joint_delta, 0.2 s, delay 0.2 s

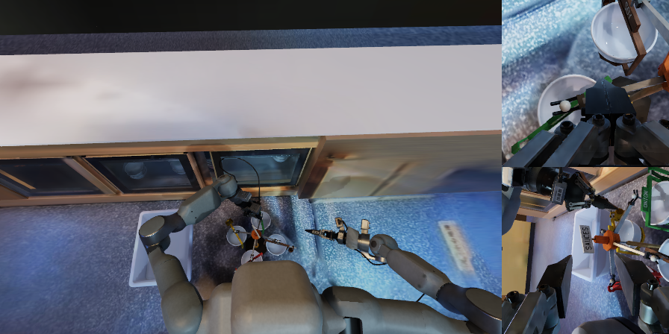R joints -35 -15 -41 114 115 -23 -46, 304 -235 447, 34 86 -38, 14 -45 -88, 37. L joints 0 -59 51 -78 -18 7 71, 414 -33 295, -31 -54 -78, -87 50 0, 0. Camera 37 43 1508, 50 -3 -87, -5 -100 1

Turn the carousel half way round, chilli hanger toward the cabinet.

R500500500500500500500501 L528473516511516501462500
